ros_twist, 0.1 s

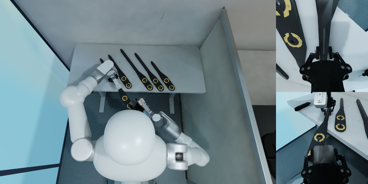R 371 9 48, 60 68 -42, 75 -67 0, 58. L 577 191 15, 13 -4 -99, -57 81 -11, 25. Camera -4 -19 1202, 38 0 -93, 5 -100 2

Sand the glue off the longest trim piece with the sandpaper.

right_twist: {linear: {x: -0.043, y: 0.099, z: -0.051}, angular: {x: 0.01, y: 0.02, z: 0.09}}
right_gripper: {position: 0.040}
left_twist: {linear: {x: 0.000, y: 0.000, z: 0.000}, angular: {x: 0.00, y: 0.00, z: 0.00}}
left_gripper: {position: 0.011}
